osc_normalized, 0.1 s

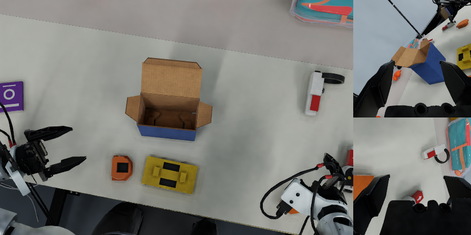R 281 -265 101, 73 19 -65, 68 -23 70, 78. L 186 196 169, 52 -85 10, -58 -43 -70, 62. Camera 115 -26 899, 24 7 -97, 28 -96 0

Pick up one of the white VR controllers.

[0.005, -0.041, -0.001, 0.034, 0.044, -0.099, -0.92, 0.000, 0.000, 0.000, 0.000, 0.000, 0.000, -0.52]
